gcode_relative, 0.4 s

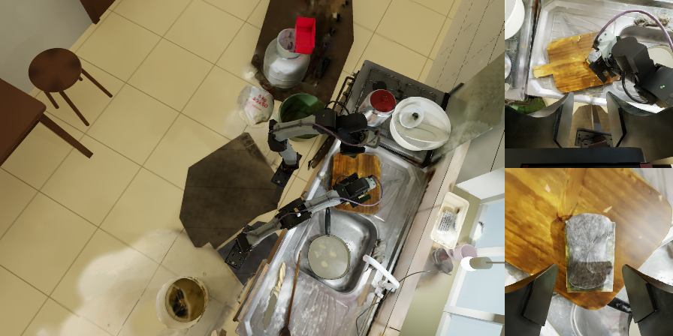R 346 266 91, 35 57 -75, 83 -55 -3, 87. L 238 309 414, 75 13 -65, 17 -99 -1, 44. Camera 111 -330 1638, -16 28 -95, 87 49 0

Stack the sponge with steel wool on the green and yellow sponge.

T1 G91 G1 X-27.0 Y-36.7 Z42.2 A0.1 B-0.1 C0.0 S87.0
T2 G91 G1 X0.0 Y0.0 Z0.0 A0.0 B0.0 C0.0 S43.4
